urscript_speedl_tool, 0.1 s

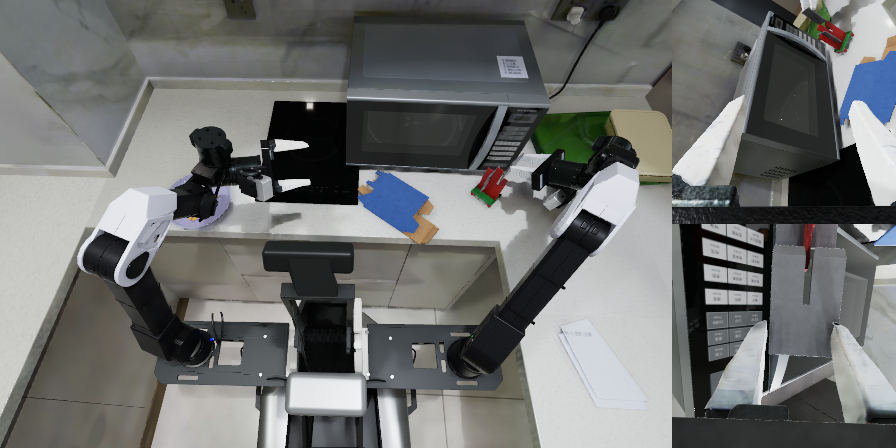R 446 708 568, -60 48 65, -73 0 -68, 49. L -85 595 480, 97 12 19, -1 88 -47, 77. Camera 888, -2 87 49, 100 2 0

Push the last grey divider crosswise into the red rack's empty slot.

speedl(in_tool([0.020, 0.005, 0.019, 0.00, -0.01, -0.04]), a=5) # right
rq_move(157) # right
speedl(in_tool([0.000, 0.000, 0.000, 0.00, 0.00, 0.00]), a=5) # left
rq_move(60) # left
